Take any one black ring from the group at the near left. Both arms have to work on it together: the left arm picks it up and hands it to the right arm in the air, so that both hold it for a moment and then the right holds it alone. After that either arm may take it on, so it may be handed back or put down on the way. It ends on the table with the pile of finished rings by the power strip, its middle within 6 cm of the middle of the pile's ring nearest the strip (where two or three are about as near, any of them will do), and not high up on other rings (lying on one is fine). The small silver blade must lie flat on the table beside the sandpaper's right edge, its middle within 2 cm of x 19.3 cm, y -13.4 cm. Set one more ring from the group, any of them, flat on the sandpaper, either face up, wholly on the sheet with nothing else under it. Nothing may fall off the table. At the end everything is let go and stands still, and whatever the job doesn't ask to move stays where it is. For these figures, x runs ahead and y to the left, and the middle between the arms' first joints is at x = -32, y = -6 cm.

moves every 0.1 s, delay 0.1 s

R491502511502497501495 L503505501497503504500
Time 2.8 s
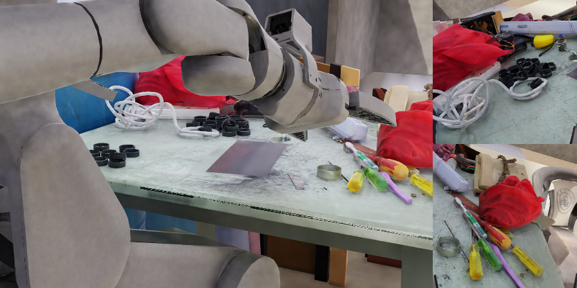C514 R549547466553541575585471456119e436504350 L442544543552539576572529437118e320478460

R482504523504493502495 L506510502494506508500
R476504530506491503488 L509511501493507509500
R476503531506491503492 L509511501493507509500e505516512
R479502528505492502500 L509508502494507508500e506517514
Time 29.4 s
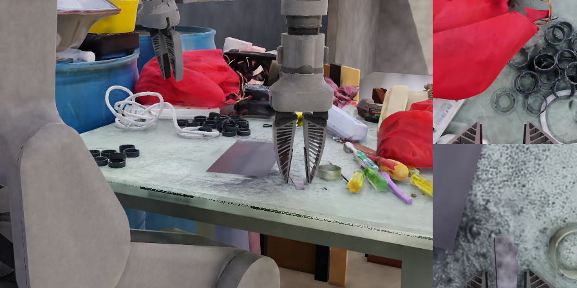C514 R536578505500600500600500507032e556455442 L473551610516598513563500423036e428435533

R500503501
R500503501
R500503501
R500503501
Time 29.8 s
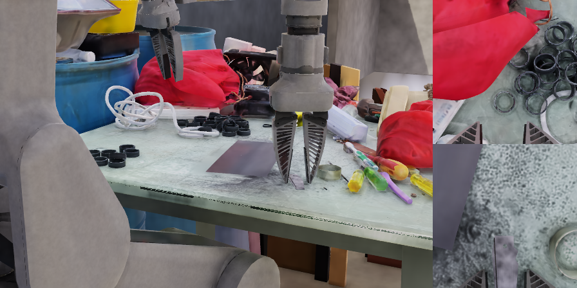C514 R536578505500600500600500507032e556455442 L474551610516598513563500423036e427434533

R500503501
R500503501
R500503501
R500503501
R500503501
R500503501
R500502501 L494500486499502501500
L488500472499504502500
L491499480
R500502501500500500480 L492498480499502501500
R500502501500500500480 L489500472498503502500
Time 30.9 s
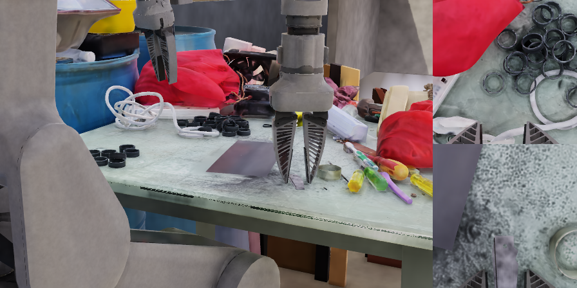C514 R535578505500600500600500507026e556455442 L471551602514598512561501420036e420429533

R503501500500500500492 L487499469498504503500
R502501499 L486499469499504503505
R502501499 L485500467499504503505
R502501499 L486500467498504502500
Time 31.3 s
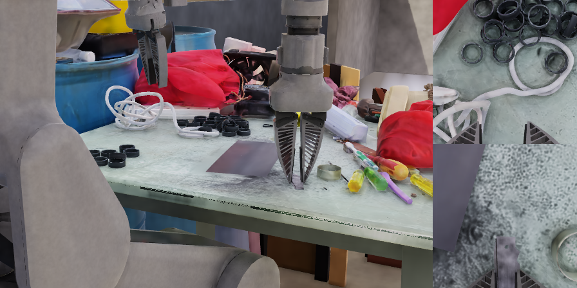C514 R535579506500600500600500507016e556456442 L466552589511599508557501417038e412423532

R502501499500500499507 L487500468498504502500
R502501499 L486500467499504503500
L486500468499504503500
R502500499 L485503469499505502500
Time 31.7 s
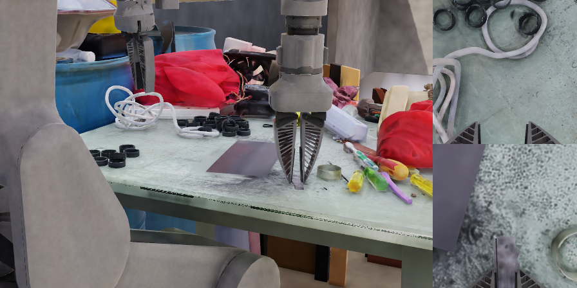C514 R535579506500600500600500507016e556455442 L461552575508600505552500415039e405419531

R502498499 L484507469499505502500
R502497499 L485508469499504502500
R501495499 L484511471499505502500
R500493500 L483514472499505501500
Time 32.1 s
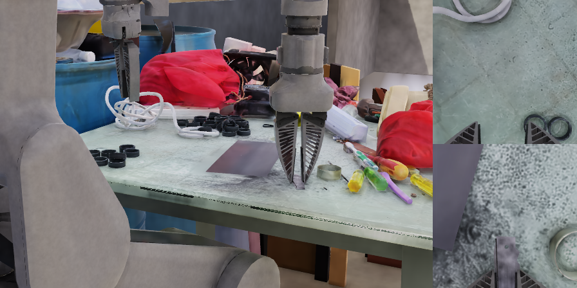C514 R536578505500600500600499507016e556455442 L455555562505600503547500411039e398417530

R500493500 L482515474500505501500e479508504
R500495499 L483514474500505501500
R500497499 L483515473499505502500
R500497499 L484514476500504502500
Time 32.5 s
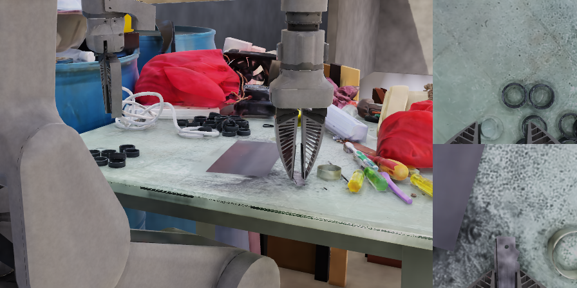C514 R536577506501600501600499507016e556454441 L448561551503600501541500409039e391419530

R500497499 L490509485500503501500
R500498500 L492507487500503500500e489508503
Re498494502 L491508488e489509503
Re498494502 L491508487500503501500
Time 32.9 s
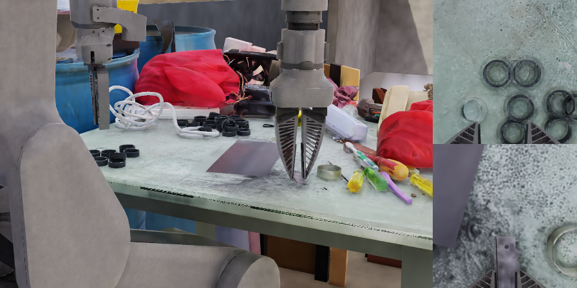C514 R536577505501600500600499507016e556454441 L444565544502600501537500407039e388421531

R499499503 L493506490
L494505493
L495505494500502501500
L496503496
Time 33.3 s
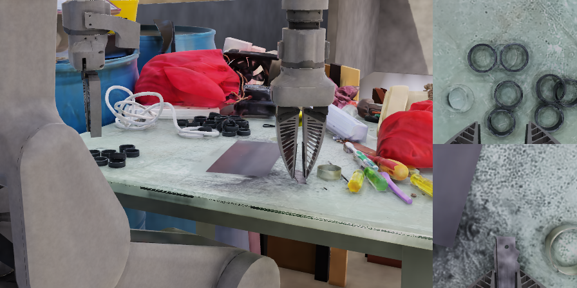C514 R536576505501600500600499507016e555453442 L441567540501600500535500406039e386423531

L496503496e495507502
L497503496e494507502
L495504495
L495503495
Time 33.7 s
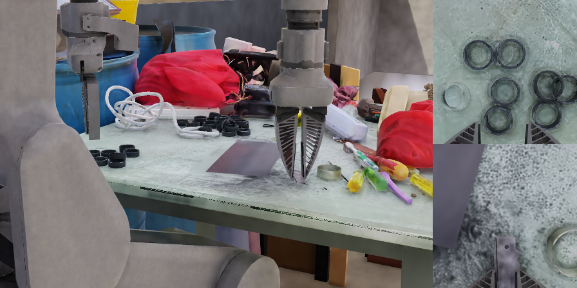C514 R536576506501600500600499507016e555453442 L441568538501600501534500406039e385424532

L496502496500502501500
L497502498
L498501499
L498500499
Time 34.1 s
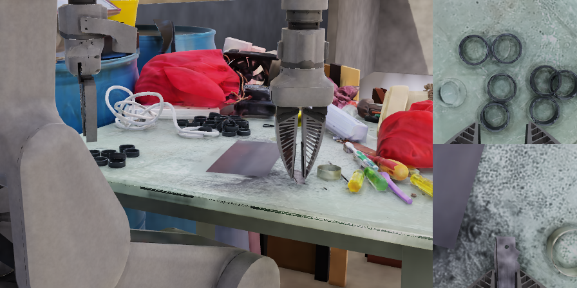C514 R536576505501600500600499507016e555453442 L440569537501600500534500406039e384425532

L498500499
L498500499
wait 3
R499500508500502500500 L501507503
R498500517500504500500 L503513507
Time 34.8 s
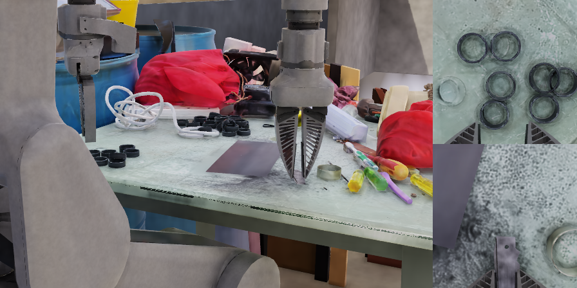C514 R536576506500600500600500506016e555453443 L440569537500600500533500405039e385425532

R498501523500505500500 L503515507
R498501522499505500500 L502513505
R498501516499503500500 L502509503
R497502512 L502506503
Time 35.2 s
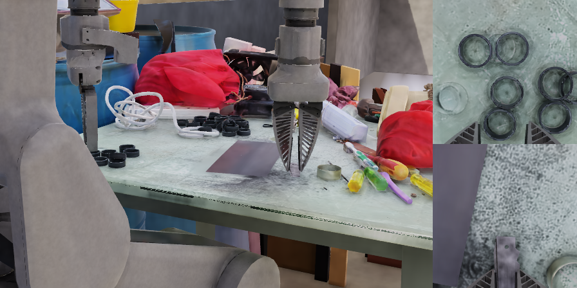C514 R535576515500600501600500499016e550455449 L440574539500600500532500405039e387428534

R496502511499501500500 L502505502
R496502509 L502504502
R496502507 L502503502
R496502505500501501500 L502502502
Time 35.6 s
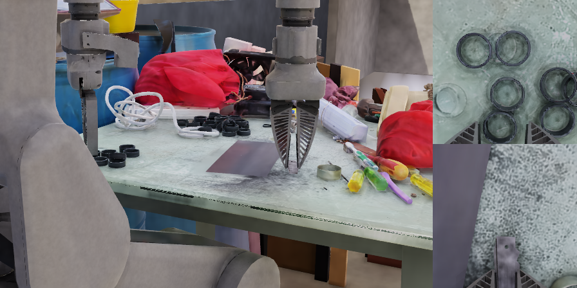C514 R535576520501600500600499497016e547457453 L440576539500600500532500405039e388429534

R497502504 L502502503
R498501504e494499507 L502502503
R497501504e493498507 L502501502
R500501504 L502502502
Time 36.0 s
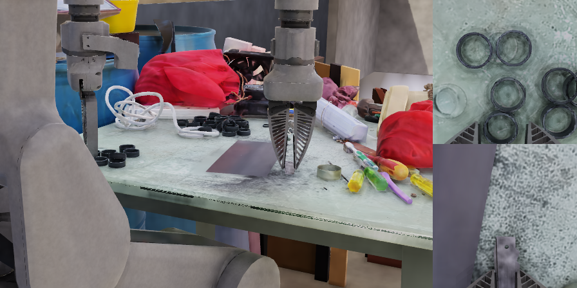C514 R534577521500600500600500496016e546457454 L440577539500600500532500405039e388429535

R500503502 L502503502
R501505500 L502503502
R501504499 L502502502
R501503499 L502500502
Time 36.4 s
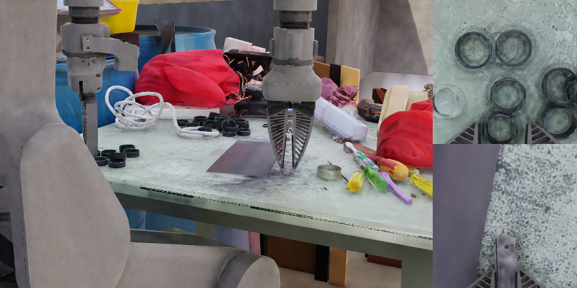C514 R533577522500600500600500496016e545457455 L440578539500600500532500405039e388429535

R502502499 L502500502
R502502499 L502500502
R502502499 L502500502
R502502499
R501501499
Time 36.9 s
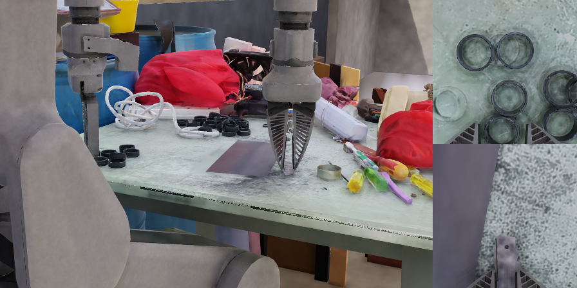C514 R533578522500600500600500496016e545457455 L440578540500600500533500405039e388429535

hold
hold
R500501499499500500514 L500500500500500500483
R500500499499500500513 L500500500500500500483
R500500498500500500508 L500500500500500500492
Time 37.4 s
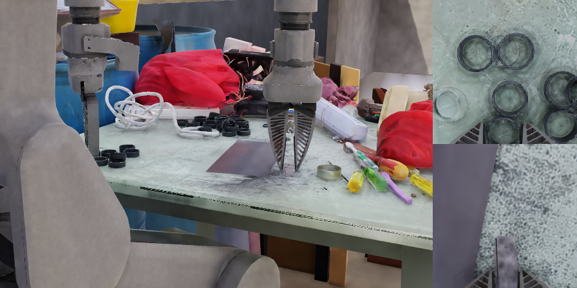C514 R534578522500600500600500496023e545458456 L440578540500600500533500405030e388429535

L500500500500500500494
R502499502 L500500500500500500494
R501499502 L500500500500500500494
R500490501 L500497500500500500504
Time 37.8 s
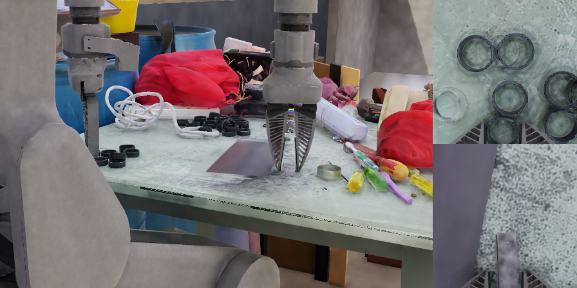C514 R534578522500600500600500496027e545457455 L440578540500600500533500405029e388429535

R500480501 L500494500
R504471495501500500500 L500490499
R508467491503500500500 L499487499
R507473493503500500500 L498490499
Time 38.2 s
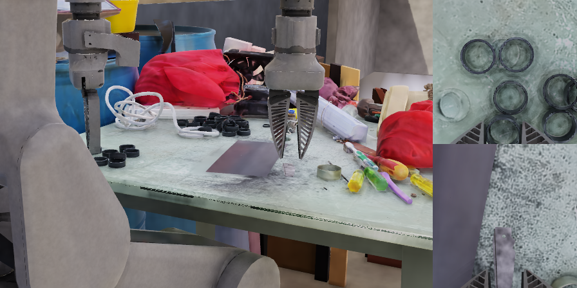C514 R535571520500600501600500496027e547452453 L441575540500600501533500406029e388428534

R510474492505500500511 L499489499
R512472488506500500511 L499488497
R516471488506501499506 L500487498
R511481493504501499500 L499491499
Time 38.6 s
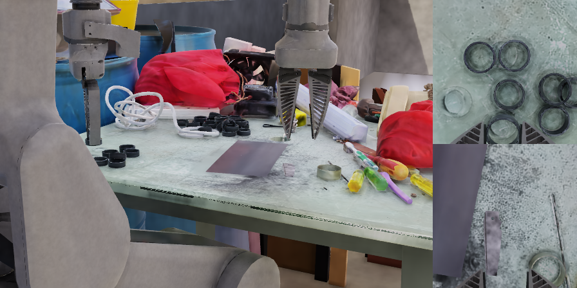C514 R539560516500600507600500497036e553444443 L441571540501600500533500406029e386426533

R509484494504500500508 L500492500
R509485493503500500508 L500492499
R507486494503501500500 L500493500e497499499
R506488495 L499494500e496500500
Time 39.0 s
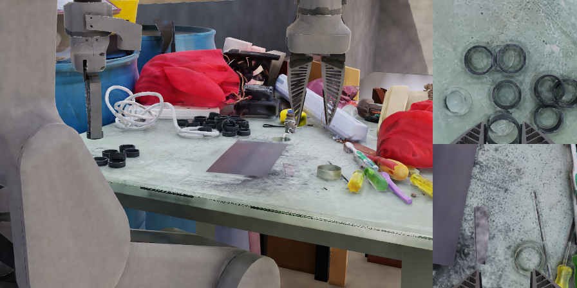C514 R542554513500599511600500496043e556439434 L442567540501600501533500405029e386424532

R506490496502500500500 L497496499
R504492496502499500500 L498497499
R502494495 L499496500
R501495497 L499497501
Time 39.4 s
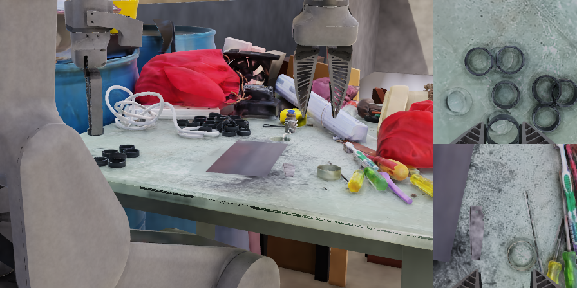C514 R545551511501599514600500496043e558438430 L443566539501600500533500406029e386424532

R501495497501500500500 L499497501
R501496497 L498497500
R503496497 L498497500
R503496498 L498497500
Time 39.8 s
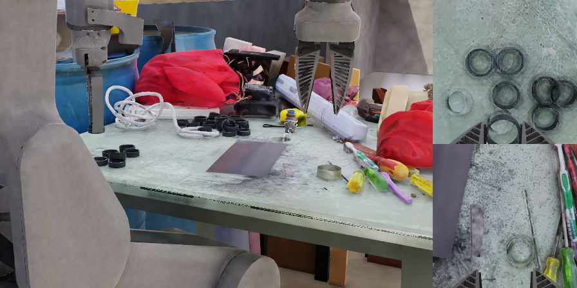C514 R545549510500599514600500496043e558437428 L443565540501600500533500406029e386423531

R502498499 L498498500
L498499500
L498499500
R499500498 L498499500
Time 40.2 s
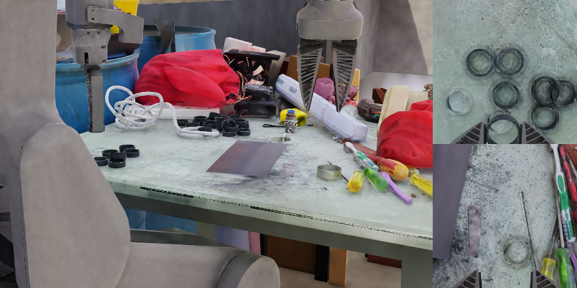C514 R546548511501599515600500496043e558437427 L443565540501600500533500406029e386423531

R499500498
hold
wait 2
L514500500
L528500499
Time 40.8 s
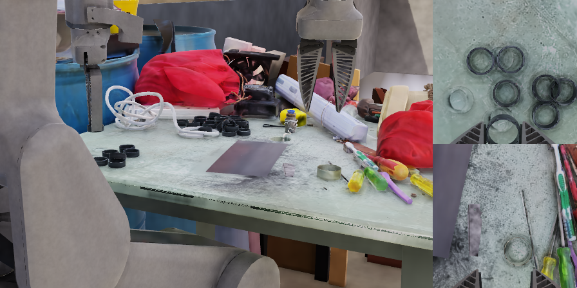C514 R546548510501599515600500496043e558437427 L444564540500600500533500405029e387423531

L534503500
L535504499
L530503499
L530503499e529506502
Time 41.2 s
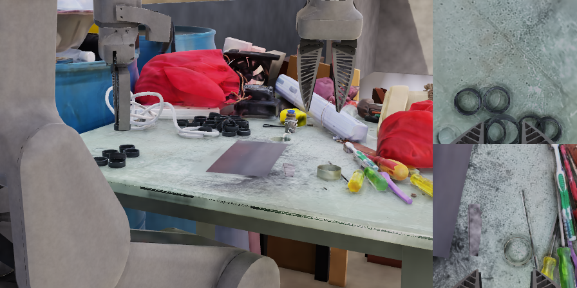C514 R546548510501599515600500496043e558437427 L457564540500600501533501405029e401421532

L535503498e530508501
L529505498
L529504498
L533502498
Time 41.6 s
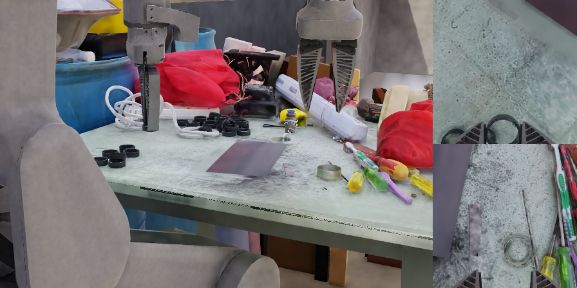C514 R546548510501599515600500496043e558437427 L471564540501600501533501406029e413423532

L532502498
L531503497
L533503497
L532503497
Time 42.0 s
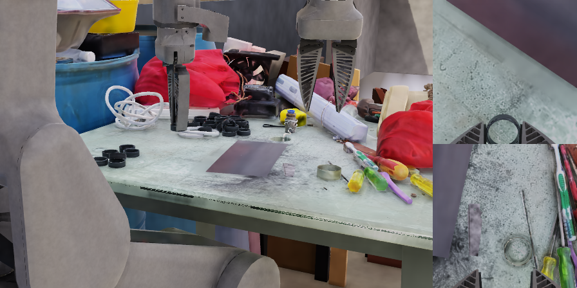C514 R546548510501599515600500496043e558437427 L484564541501600501533501406029e425425529

L532503497e528515492
L534503496e529516490
L529505497
L531508496
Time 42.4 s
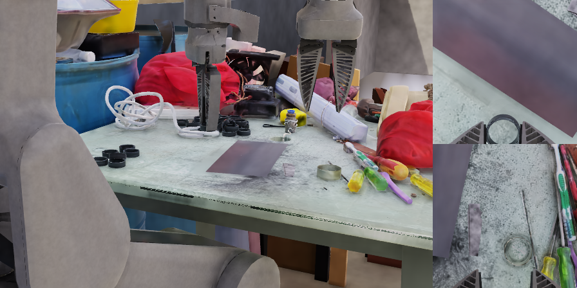C514 R546548510501599515600500496043e558437427 L498564541501600501533501406029e438430526

L533511496
L529512497
L524520497
L523527498
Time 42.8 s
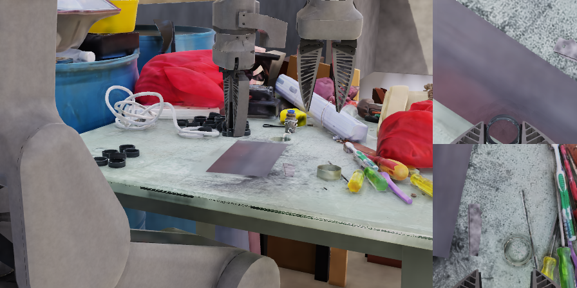C514 R546548510501599515600500496043e558437427 L511567541501600501533501406029e449438520

L513525496
L503519495
L499511499
L501507501e505501494
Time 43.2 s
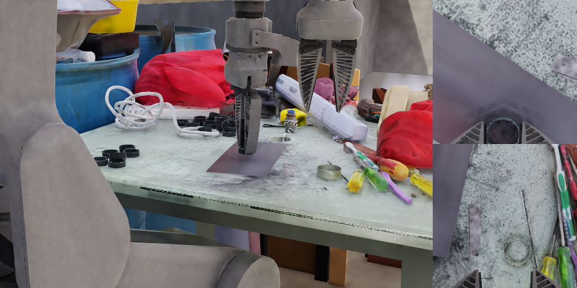C514 R546548510501599515600500496043e558437427 L515575540500600500532500405029e456446516

L501504502500499499514e505499493
L505499500500500499514
L504499500500500499510
hold
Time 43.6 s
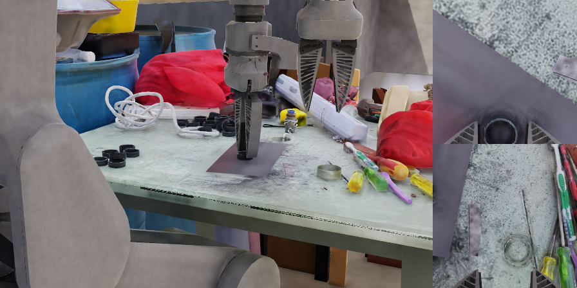C514 R546548510501599515600500496043e558437427 L515576540500600500533500406040e457446514

hold
hold
hold
L500490501
L500478500
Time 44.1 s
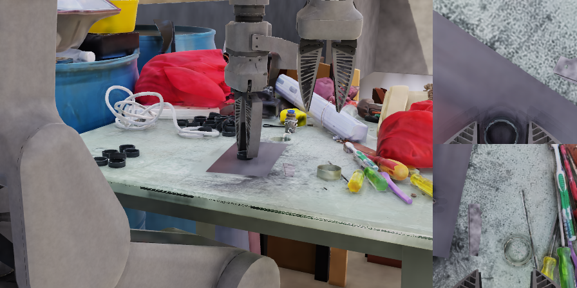C514 R546548510501599515600500496043e558437427 L515576540501600500533500406041e457444514

L494461499
L488449497
L491465500
L497487502
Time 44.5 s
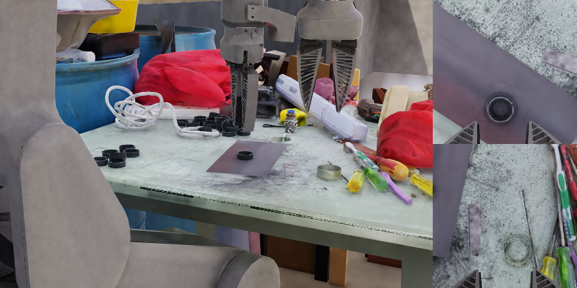C514 R546548510501599515600500496043e558437427 L513562539501600500533500406041e453436515

L499499499
hold
hold
hold
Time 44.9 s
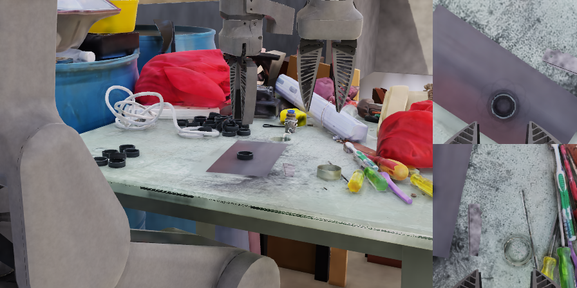C514 R546548510501599515600500496043e558437427 L513560539501600500533500406041e452433515

hold
hold
hold
hold
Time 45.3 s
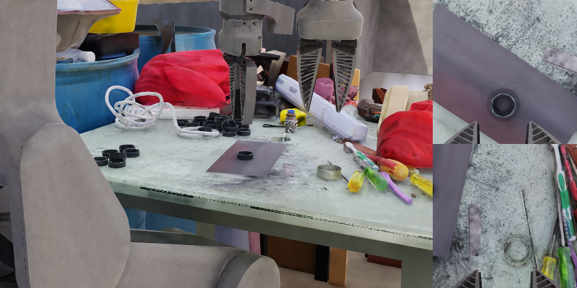C514 R546548510501599515600500496043e558437427 L513560539501600500533500406041e452433515

hold
hold
hold
hold
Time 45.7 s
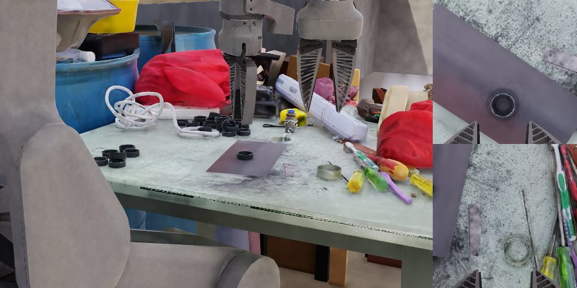C514 R546548510501599515600500496043e558437427 L513560539501600500533500406041e452433515

hold
hold
hold
hold
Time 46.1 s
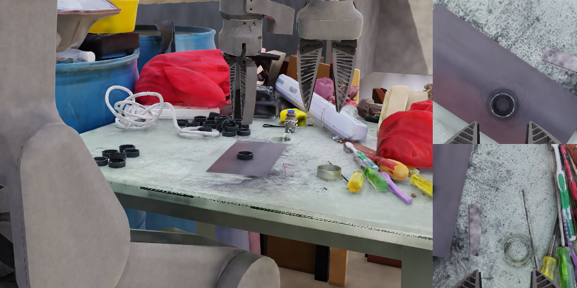C514 R546548510501599515600500496043e558437427 L513560539501600500533500406041e452433515

done
